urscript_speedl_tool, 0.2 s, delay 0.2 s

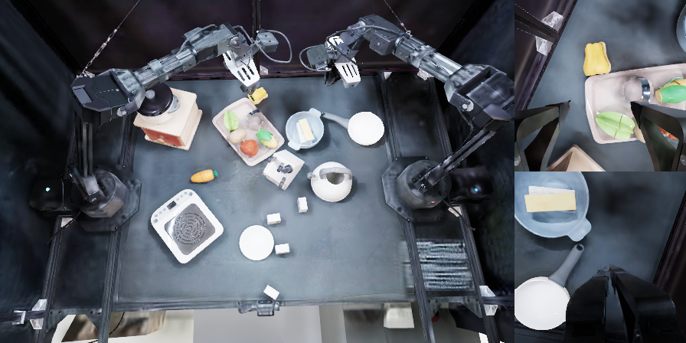R 203 825 573, -26 96 -5, -29 -3 96, 0. L -40 835 580, 15 98 10, 51 1 -86, 63. Camera 974, 0 94 34, 100 0 0

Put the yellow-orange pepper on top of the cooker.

speedl(in_tool([-0.003, 0.003, 0.001, 0.00, 0.00, 0.00]), a=5) # right
rq_move(255) # right
speedl(in_tool([0.024, -0.005, 0.021, 0.00, -0.06, -0.04]), a=5) # left
rq_move(0) # left
